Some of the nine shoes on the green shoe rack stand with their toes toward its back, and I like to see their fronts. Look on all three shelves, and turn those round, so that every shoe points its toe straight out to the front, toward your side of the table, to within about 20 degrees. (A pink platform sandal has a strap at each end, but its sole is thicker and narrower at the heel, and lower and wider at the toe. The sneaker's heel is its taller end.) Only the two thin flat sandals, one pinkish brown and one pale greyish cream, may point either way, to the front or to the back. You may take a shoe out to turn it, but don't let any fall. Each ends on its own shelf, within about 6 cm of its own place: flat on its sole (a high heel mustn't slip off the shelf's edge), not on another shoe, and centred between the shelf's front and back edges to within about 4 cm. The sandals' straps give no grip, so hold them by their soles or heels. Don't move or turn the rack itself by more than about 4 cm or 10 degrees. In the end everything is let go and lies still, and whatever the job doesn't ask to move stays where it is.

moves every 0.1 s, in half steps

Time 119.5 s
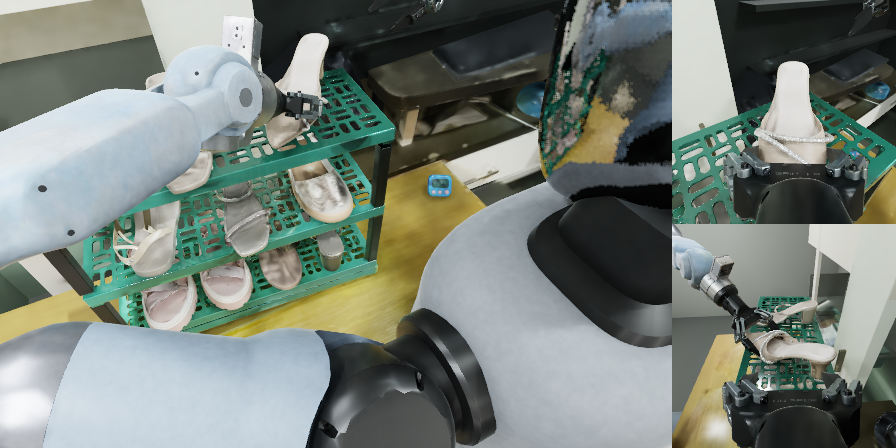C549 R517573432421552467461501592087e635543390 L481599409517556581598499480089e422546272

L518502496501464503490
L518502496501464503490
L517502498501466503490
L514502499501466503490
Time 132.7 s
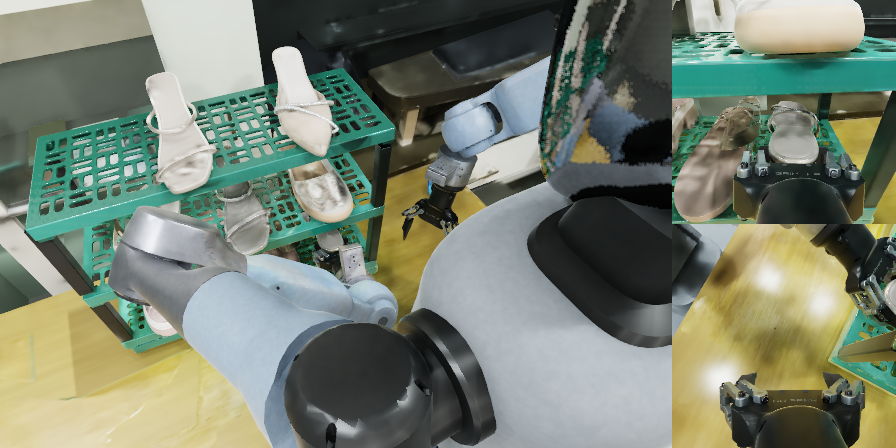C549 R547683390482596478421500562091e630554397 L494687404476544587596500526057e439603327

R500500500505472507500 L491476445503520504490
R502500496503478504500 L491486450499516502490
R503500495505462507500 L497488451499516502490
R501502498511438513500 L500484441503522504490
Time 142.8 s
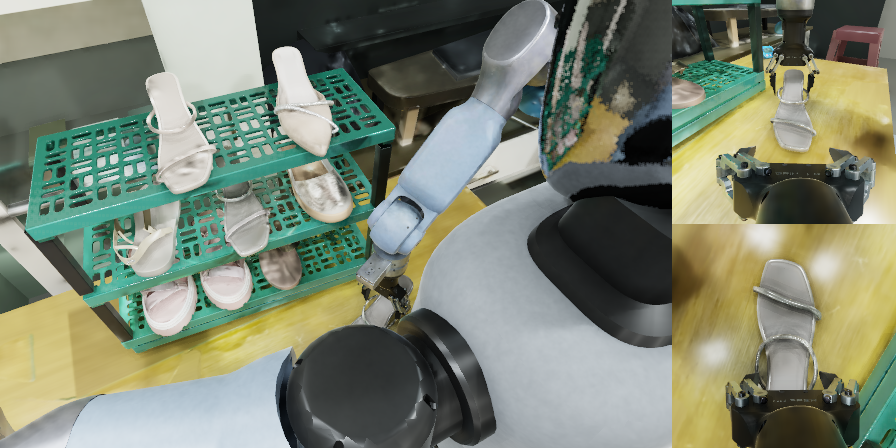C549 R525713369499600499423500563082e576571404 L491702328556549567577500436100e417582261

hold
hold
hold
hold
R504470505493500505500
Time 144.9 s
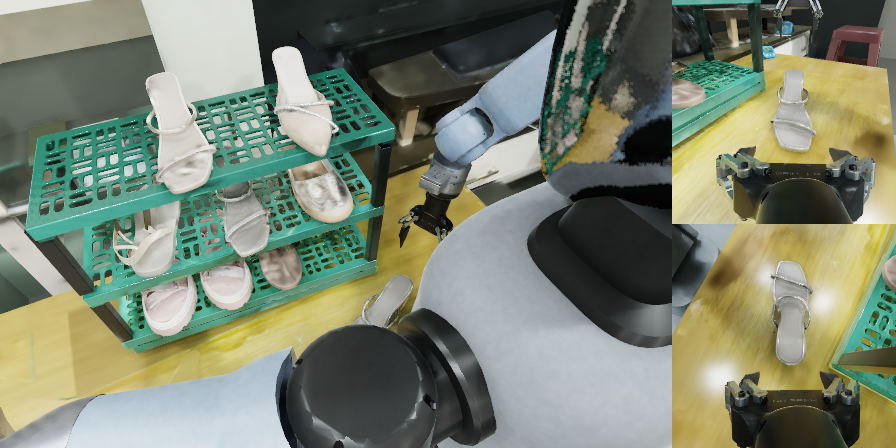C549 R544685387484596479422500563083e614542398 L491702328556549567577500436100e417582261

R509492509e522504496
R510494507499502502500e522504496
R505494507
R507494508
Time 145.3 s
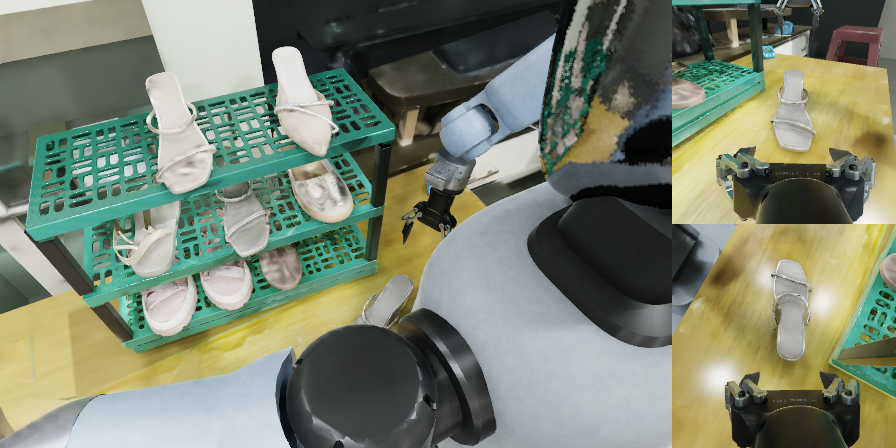C549 R546684388483596479423500563083e617542397 L491702328556549567577500436100e417582261

R505492507497500501500
R504496505
R502500505
hold
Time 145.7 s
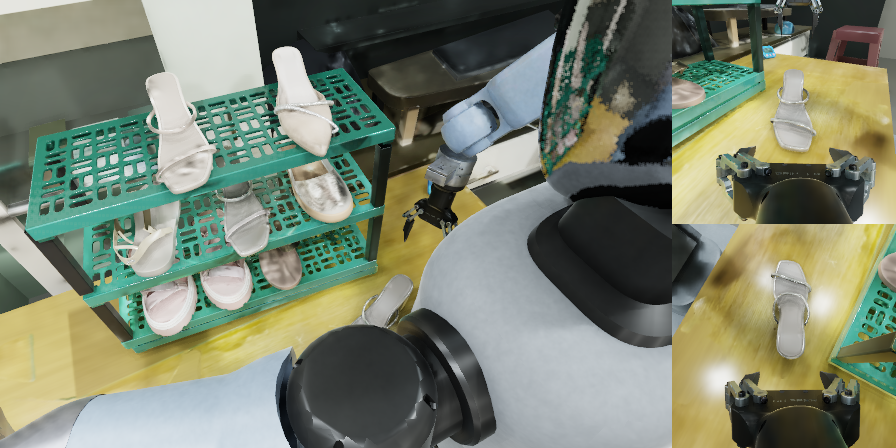C549 R547683389482596478423500563083e618542397 L491702328556549567577500436100e417582261

hold
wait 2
L519512519503500499500
L538526539506500497500
L552530543508502493500
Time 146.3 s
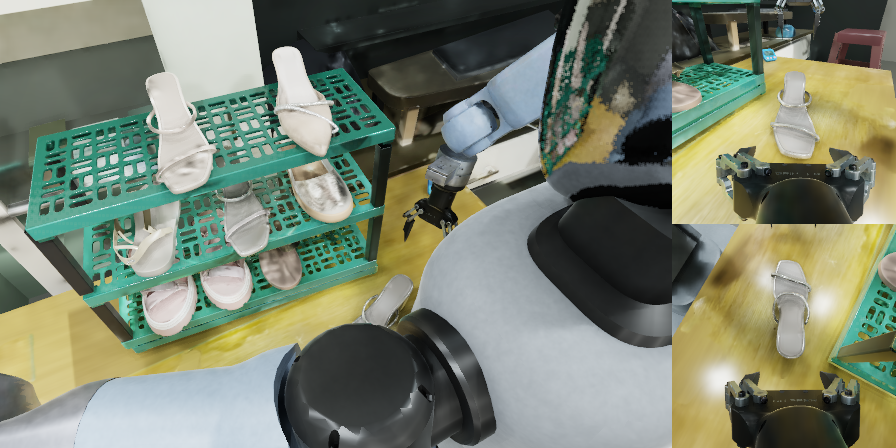C549 R547683390482596478423500563083e619542397 L495705334556546569577501437100e417588270

L550528542506502494500
L550522547505500496500
L550518556e516544581
L530512532e512524563
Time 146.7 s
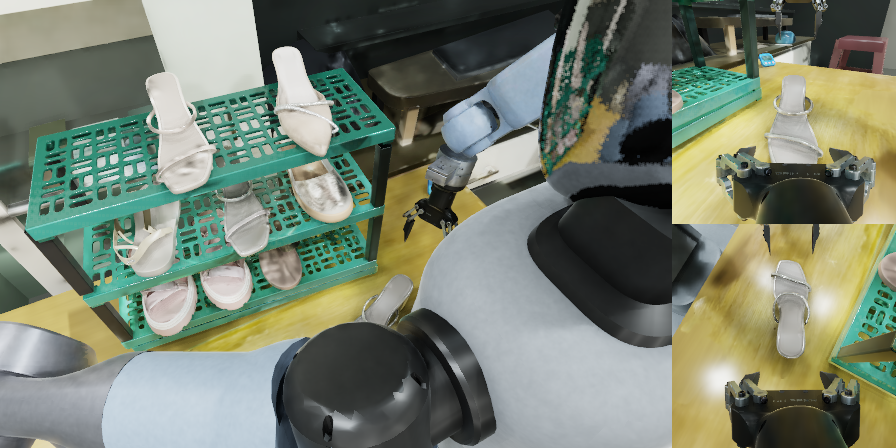C549 R547683390482596478423500563083e619542397 L504709343557543570577500437100e419598284

L530508532
L533510545
L549506560
L530504537
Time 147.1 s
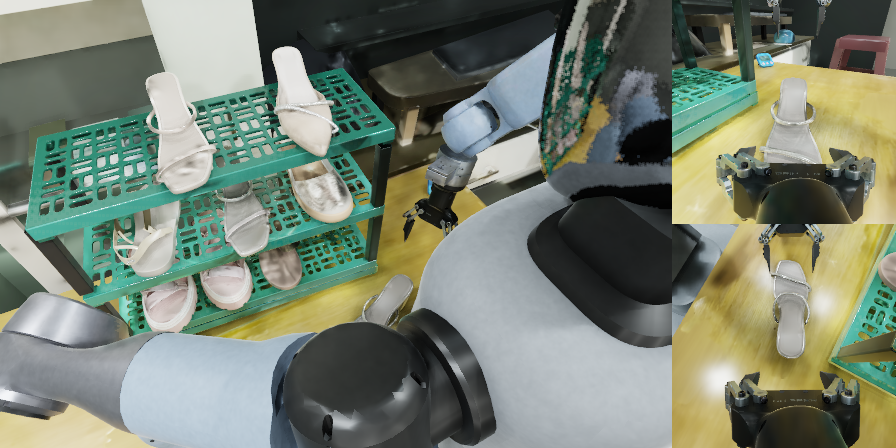C549 R547683390482596478423500563083e619542397 L511710352557543570577500436100e422602295

L531506535
L535512546e527518564
L550508556
L528504537
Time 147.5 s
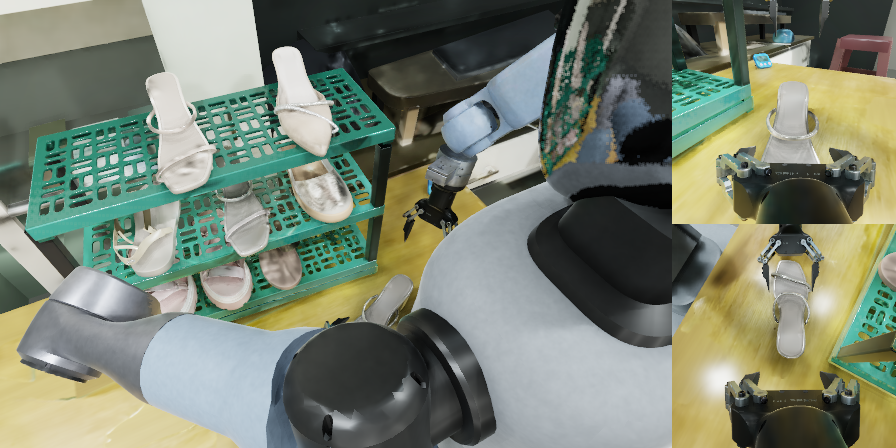C549 R547683390482596478423500563083e619542397 L519712360557543570577500436100e426605305

L522504532
L523510533e525510543
L528506533
L520504526
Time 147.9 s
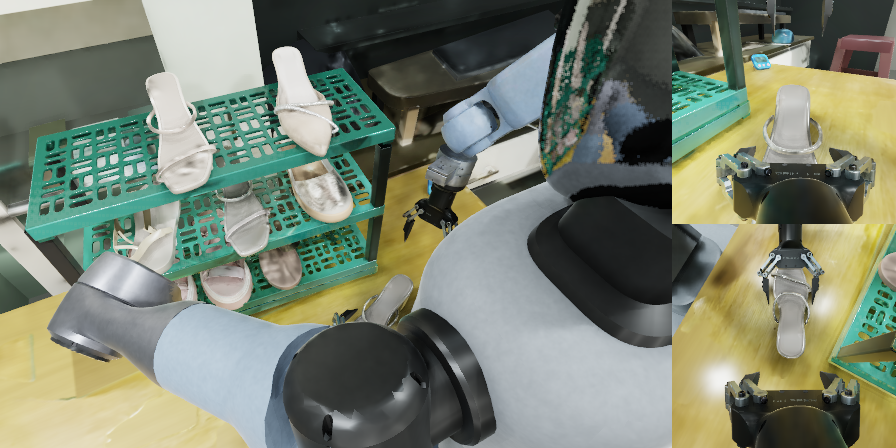C549 R547683390482596478423500563083e619542397 L523714366557543570577500436100e430607311

L515504524
L510502515
L503500506501500498460
L499502502501500498460
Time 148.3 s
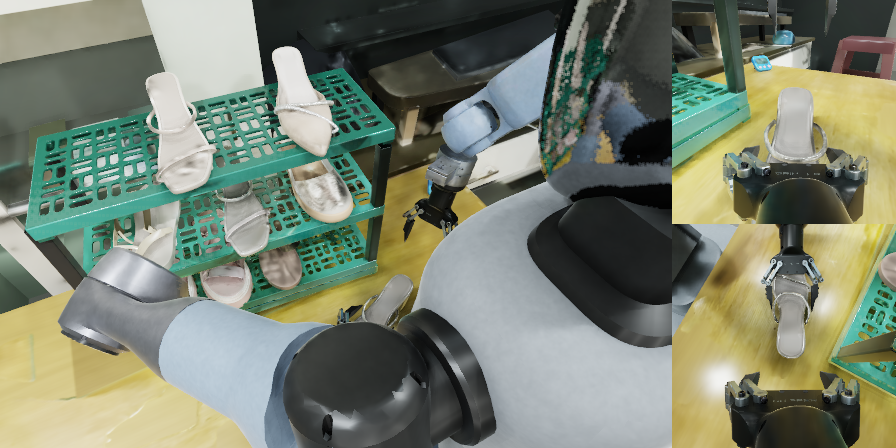C549 R547683390482596478423500563083e619542397 L525714368558542570577500436080e431607313

L500502500500500500460
L501502498500500500460
L500502500499500502460
L500502500500500500460
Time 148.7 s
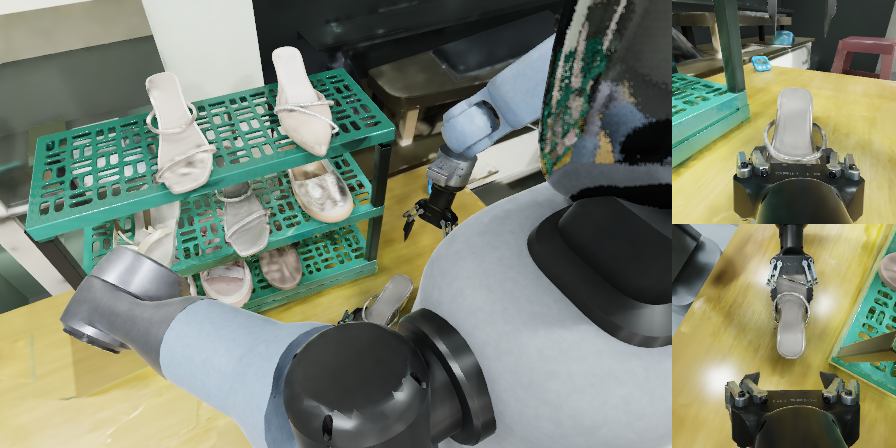C549 R547683390482596478423500563083e619542397 L525714368558542570577500436068e431607314

L500502500500500500460
L500482500
L500462500
L500466500
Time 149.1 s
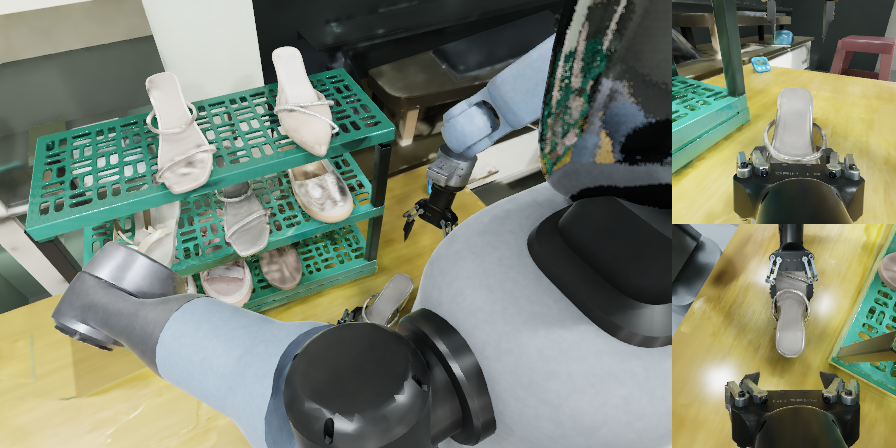C549 R547683390482596478423500563083e619542397 L525711368557543570577500436068e430605314

L502482505
L501494503
L501494503
L501494503
L501494503
L501494503
L499496502
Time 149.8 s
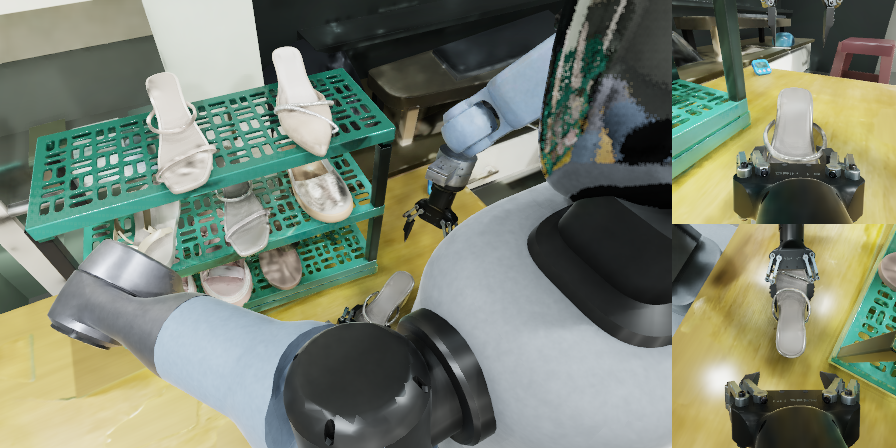C549 R547683390482596478423500563083e619542397 L525709368558543570577500436068e430604314

hold
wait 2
L479470500499496502490
L462442500499490502490
L440420502502482501490
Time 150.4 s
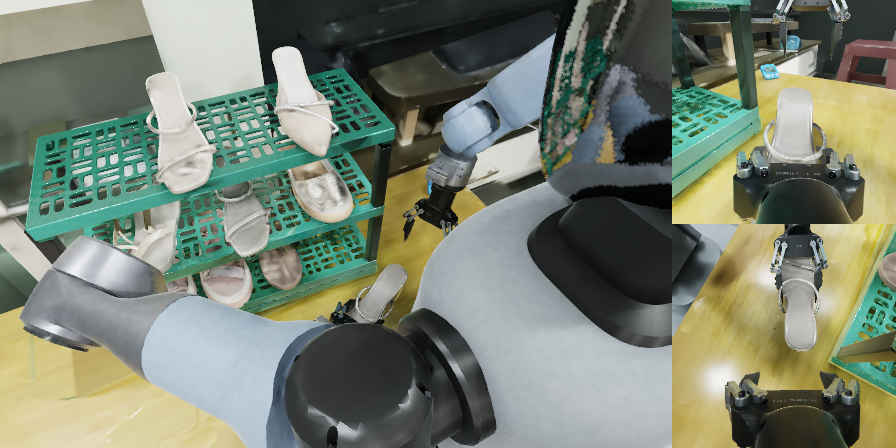C549 R547683390482596478423500563083e619542397 L519702368553543573580501440068e426597309

L431416497502478501490
L421426512500472500490
L419436529501468498490e471460426
L436462548501470498490e485486456
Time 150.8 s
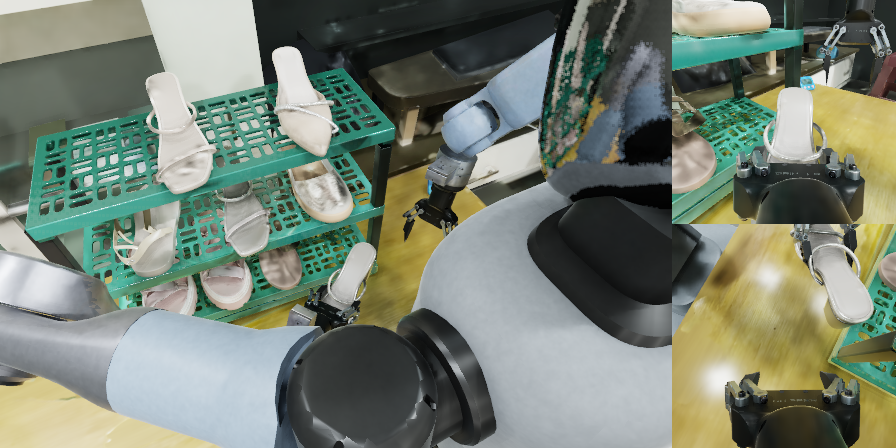C549 R547683390482596478423500563083e619542397 L503689372537543582591501458068e420587297

L455480560499472497490
L469488563499476497490
L475492564496476498490
L478496567496474498490
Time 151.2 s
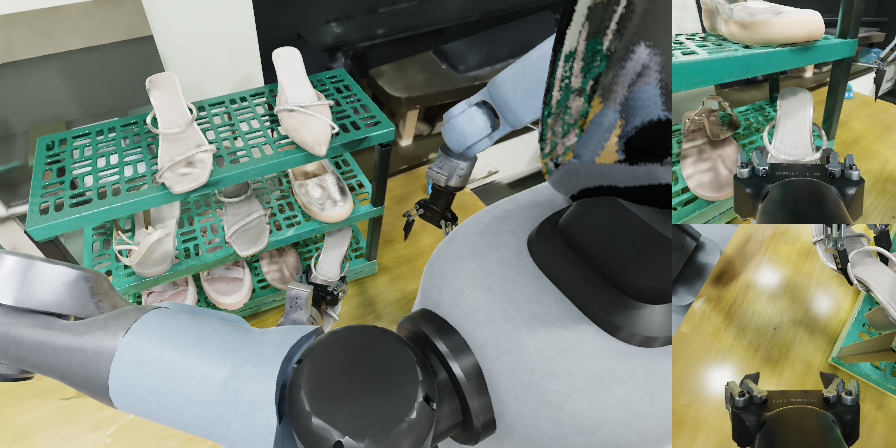C549 R547683390482596478423500563083e619542397 L495687383523544587597500475068e420588298

L484494564498478499490
L487498563498476499490
L486498569498472499490
L494496558500478500490
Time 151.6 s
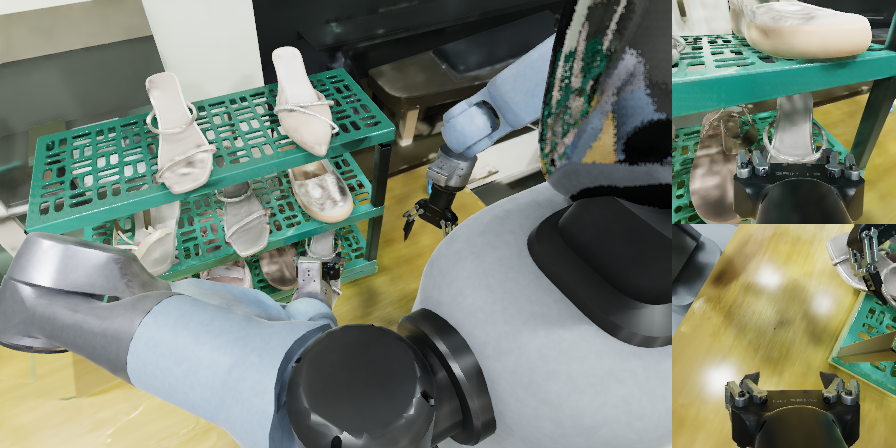C549 R547683390482596478423500563083e619542397 L491685398504545589600499496068e425592309

L494500558500476500490
L490510565499470502490e545524576
L501504553502480501490e541512567
L502508551504480502490
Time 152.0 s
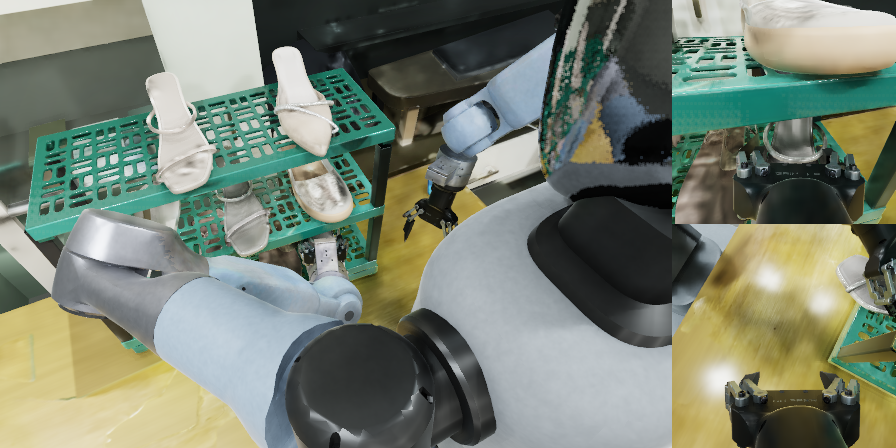C549 R547683390482596478423500563083e619542397 L489687409488545589599499514068e432597320

L490520561503468504490
L503514549502478501490
L504518543503482499490
L493530546504474502490e563534552
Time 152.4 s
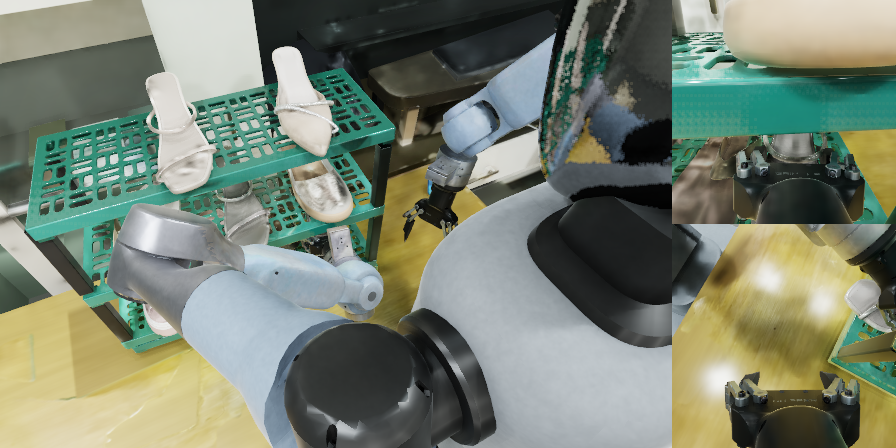C549 R547683390482596478423500563083e619542397 L488690418472543586595500531068e441603329

L504534534502482501490e556530543
L503532515
L494530499
L501522498
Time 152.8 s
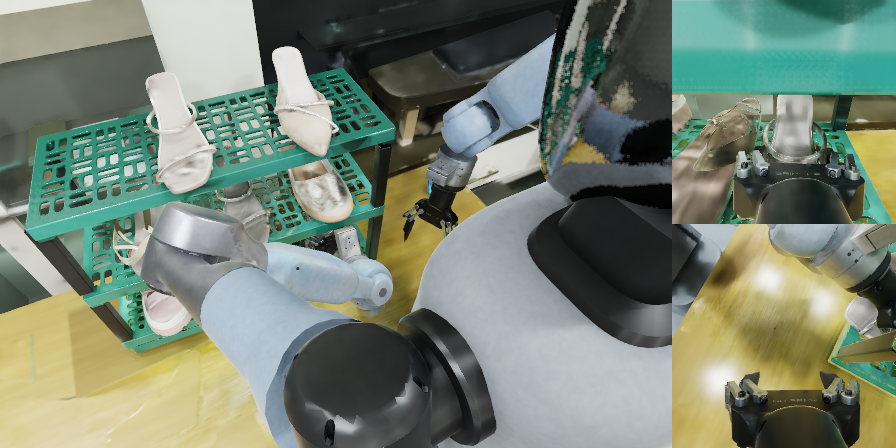C549 R547683390482596478423500563083e619542397 L488695421467543584593500537068e447607333

L504510500500502500523
L502506501500502500523
L502504501500500500520
L498504499499500502507
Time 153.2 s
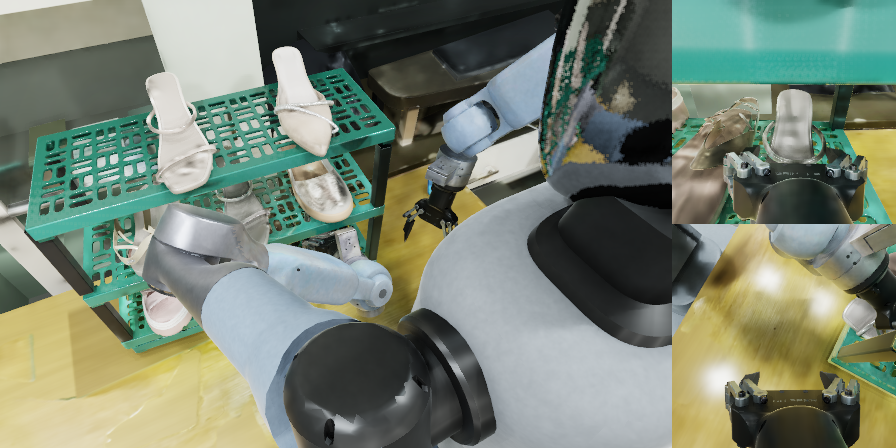C549 R547683390482596478423500563083e619542397 L488696422468542585593500536089e447608333

L501504498
L502506496
L501504498
L505492482498502499500
L509478466498506499500
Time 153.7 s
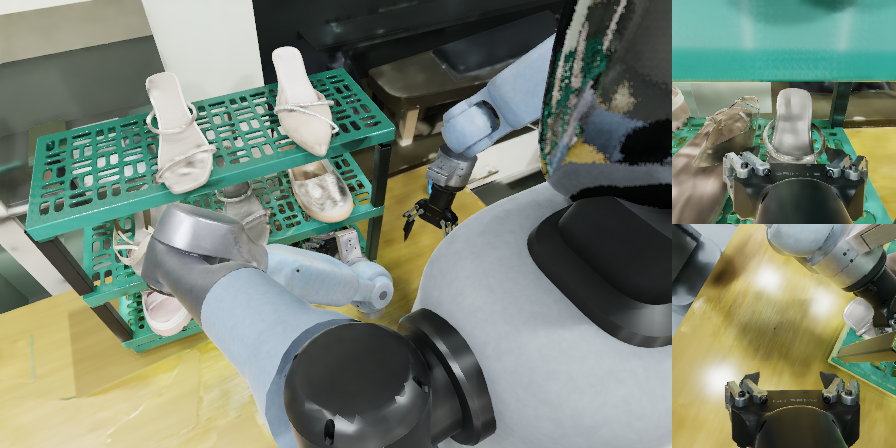C549 R547683390482596478423500563083e619542397 L489695419469543585594500535089e446607333

L510470447496516498500
L510470435496524500500
L505482453496518500500
L507488452496522498500
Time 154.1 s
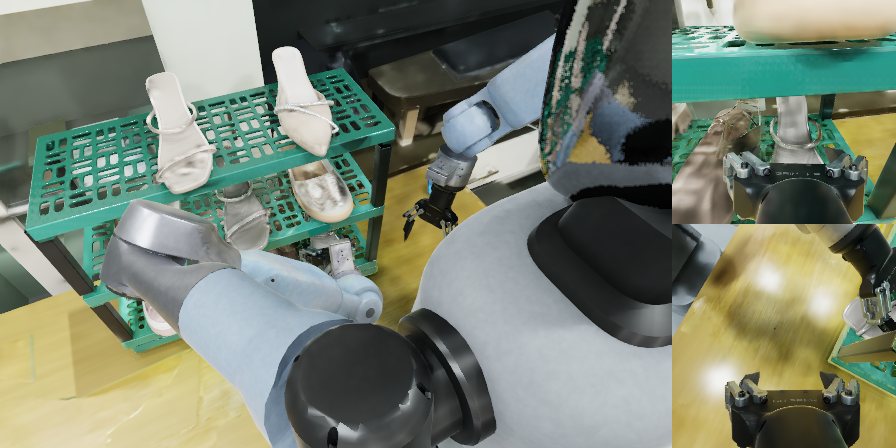C549 R547683390482596478423500563083e619542397 L491690409481545587598500521089e438600327

L510486439496530498500
L498494449496520500500
L504496450497520501500
L510494439498528499500
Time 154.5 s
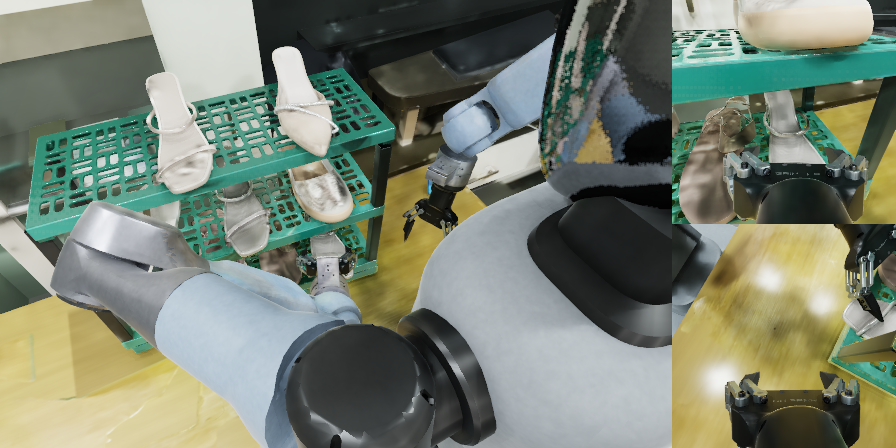C549 R547683390482596478423500563083e619542397 L493689399497546589600500503089e431594319

L497502442496520500500
L501500444497516501500
L512498439500518500500e473492449
L506504433497516501500e472496442
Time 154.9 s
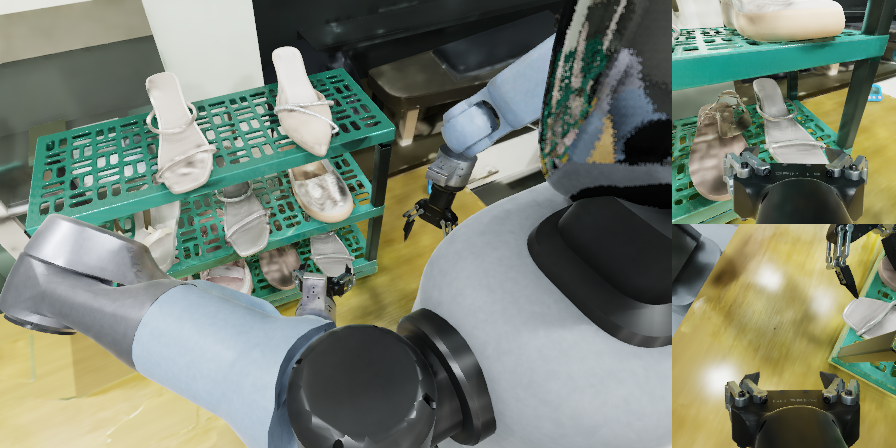C549 R547683389482596478423500563083e619542397 L494689387509547588599501489089e425590311

L504506454496510500500
L505502464498510499500
L505498469500510500500
L502502467498508499500
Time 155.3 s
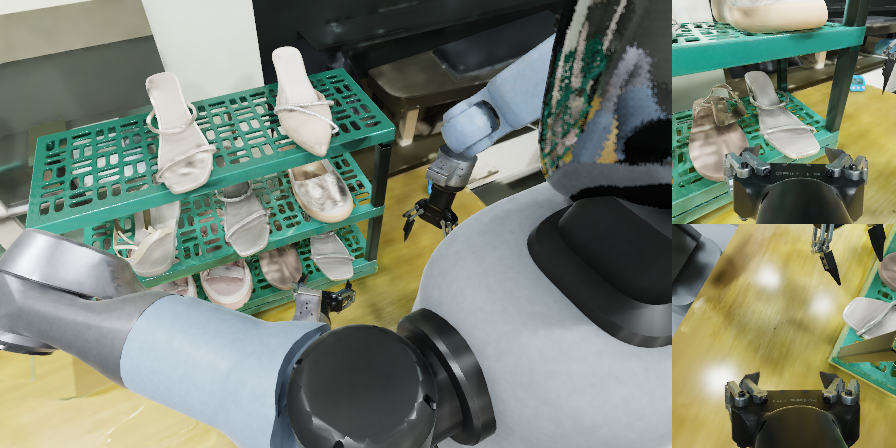C549 R547683389482596478423500563083e619542397 L495690379516548586598500482089e422588305

L504498475498506499500
L501498480500504500500e490500472
L502498483500504500500e492502473
L501502485498504499500
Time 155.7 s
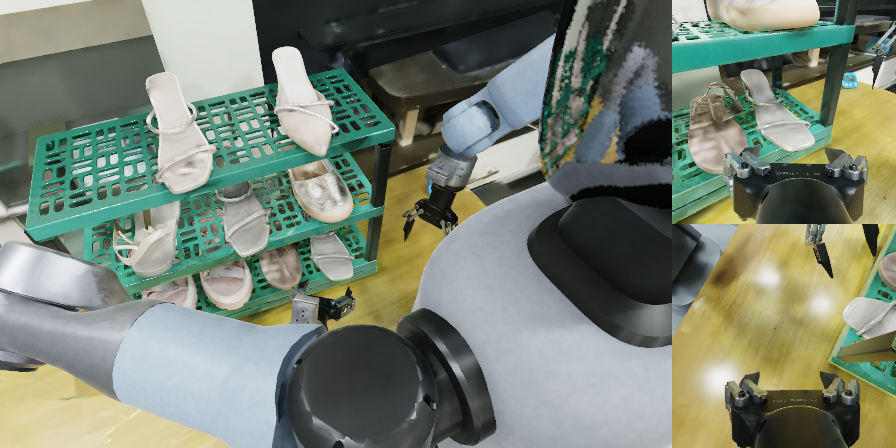C549 R547683389482596478423500563083e619542397 L495690375519549585598500479089e421588300

L505500487
L500498487500504500500
L500498487
L500498491
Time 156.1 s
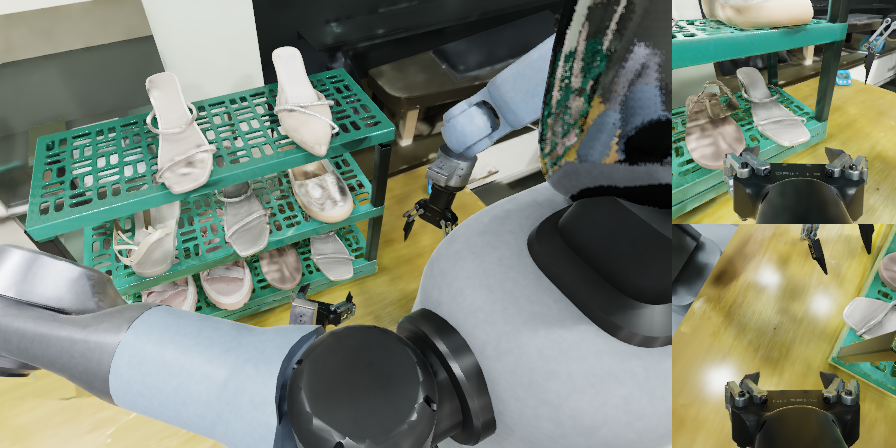C549 R547683389482596478423500563083e619542397 L496690373521549585597500476089e420587299

L502498496
hold
hold
hold
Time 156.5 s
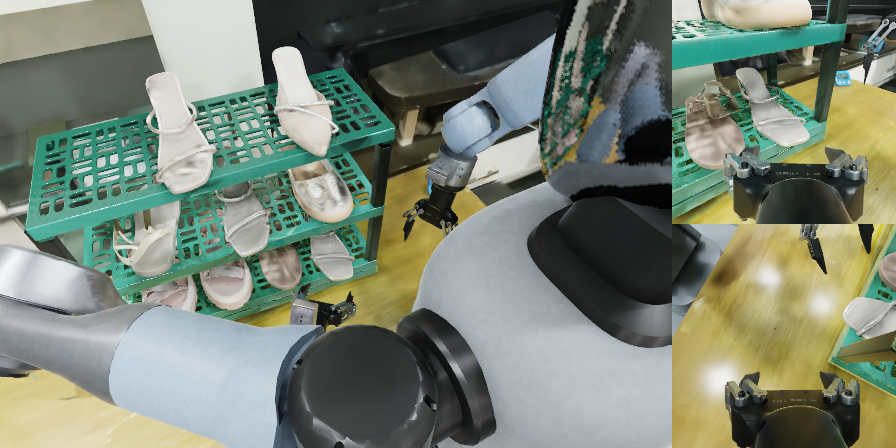C549 R547683389482596478423500563083e619542397 L496690373521549585597500476089e420587299

hold
hold
hold
hold
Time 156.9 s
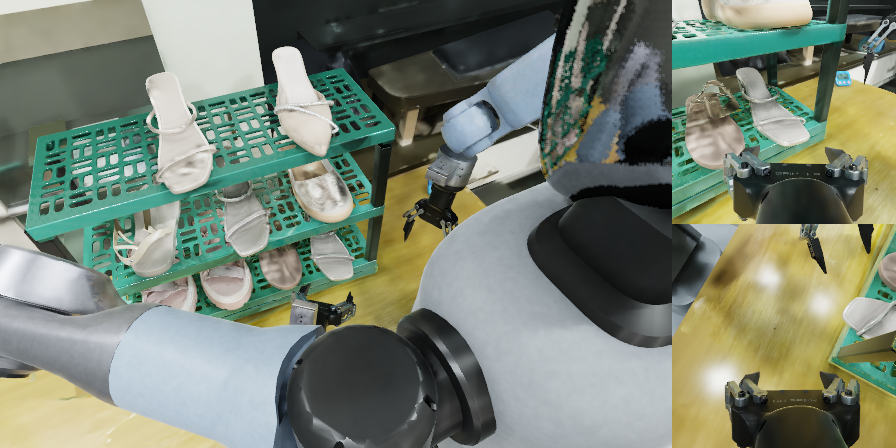C549 R547683389482596478423500563083e619542397 L496690373521549585597500476089e420587299

hold
hold
hold
hold
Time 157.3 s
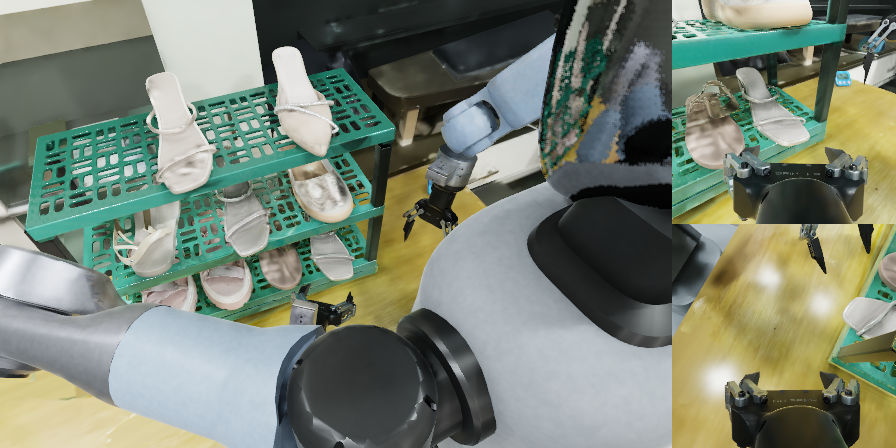C549 R547683389482596478423500563083e619542397 L496689373521549585597500476089e420587299

done
